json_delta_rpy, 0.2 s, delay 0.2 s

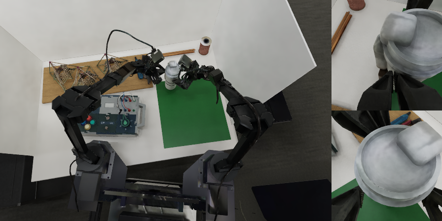R 438 -69 172, 28 70 -66, 93 -38 0, 68. L 455 3 181, 37 -66 -65, -88 -48 -1, 0. Camera -23 -37 995, 31 2 -95, 7 -100 1

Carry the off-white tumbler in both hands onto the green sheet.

{"right": {"position": {"x": -7.8, "y": -0.2, "z": -12.8}, "grip": 0.65}, "left": {"position": {"x": -8.0, "y": 0.6, "z": -12.4}}}
